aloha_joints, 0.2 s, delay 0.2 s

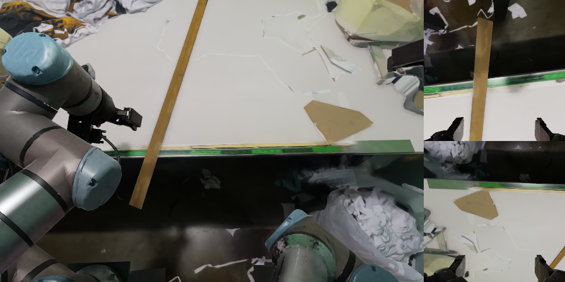R joints 46 -127 110 -94 -71 -41, 371 -352 436, 49 0 -87, -2 100 -2, 88. L joints 58 -109 130 -121 -87 -22, 397 230 195, 19 -5 -98, 16 99 -2, 88. Camera 76 10 778, 42 -3 -91, -3 -100 1
[1.015, -1.906, 2.267, -2.111, -1.511, -0.380, 1.00, 0.801, -2.222, 1.911, -1.637, -1.233, -0.718, 1.00]

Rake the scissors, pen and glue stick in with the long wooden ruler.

[0.865, -1.721, 2.473, -2.316, -1.571, -0.454, 1.00, 0.801, -2.222, 1.911, -1.637, -1.233, -0.718, 1.00]
